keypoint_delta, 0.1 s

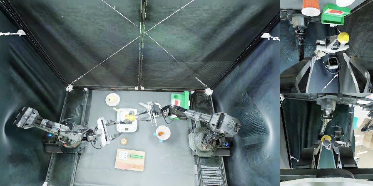R 9 991 308, -97 14 -18, 19 4 -98, 17. L -92 945 228, 82 50 28, -33 1 94, 52. Camera 1263, 2 90 43, 100 -3 0

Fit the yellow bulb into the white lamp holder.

R478504469507469448506466483 L500500500499500504502500496
